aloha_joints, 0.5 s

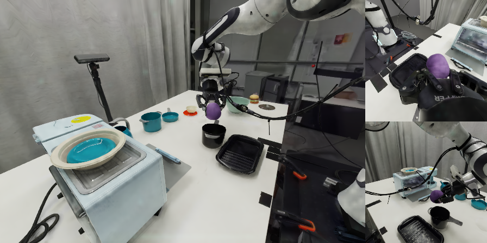R joints -18 38 -7 -87 31 76 22, 509 -80 172, -44 69 -58, 82 57 5, 54. Camera 287 492 443, 49 -74 -45, -84 -54 -3
[-0.320, 0.657, -0.119, -1.519, 0.533, 1.325, 0.379, 0.61]

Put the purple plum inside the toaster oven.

[-0.274, 0.575, -0.096, -1.686, 0.726, 1.487, 0.543, 0.15]
